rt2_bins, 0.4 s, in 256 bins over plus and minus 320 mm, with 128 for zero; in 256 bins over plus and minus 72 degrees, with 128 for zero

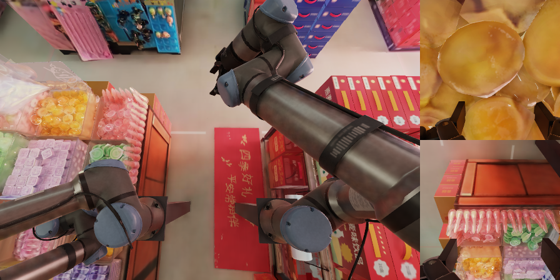R 470 3 476, -1 50 -87, -100 -1 0, 87. L -54 576 28, -8 -2 -100, 97 -21 -8, 74. Camera 74 -6 1017, 32 2 -95, 2 -100 -2

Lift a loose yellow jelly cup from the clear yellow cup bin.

0 128 128 128 128 128 128 1 129 127 130 128 128 128 119
